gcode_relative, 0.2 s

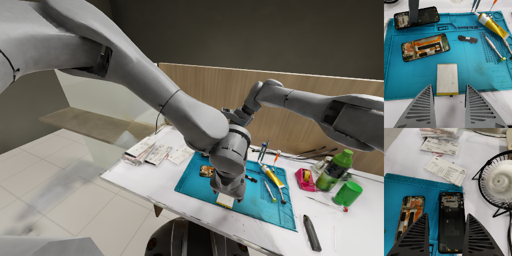R 396 -99 69, 8 43 -90, 98 -17 0, 88. L 128 -101 59, 33 -15 -93, -41 -91 0, 76. Base. Camera -236 28 569, 86 1 -52, 1 -100 1

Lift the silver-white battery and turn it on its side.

T1 G91 G1 X3.0 Y0.3 Z-0.5 A0.3 B-0.4 C0.2 S87.7
T2 G91 G1 X2.3 Y1.0 Z-2.4 A0.0 B0.0 C0.0 S75.8
